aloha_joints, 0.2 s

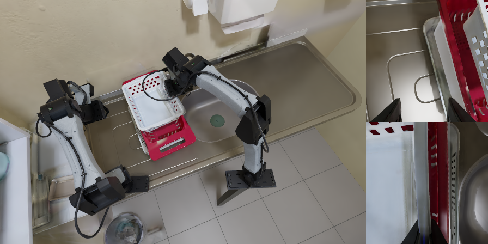R joints 43 110 112 -65 -3 23, 331 49 216, 29 35 -89, 39 -89 -23, 8. L joints 26 62 77 -79 21 10, 223 319 260, 52 -14 -84, 13 -96 24, 39. Camera -176 10 904, 47 0 -88, -4 -100 -2
[0.459, 1.090, 1.348, -1.378, 0.364, 0.182, 0.40, 0.756, 1.922, 1.950, -1.129, -0.058, 0.406, 0.08]

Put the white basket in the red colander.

[0.459, 1.090, 1.348, -1.378, 0.364, 0.182, 0.40, 0.755, 1.929, 1.963, -1.125, -0.041, 0.403, 0.00]
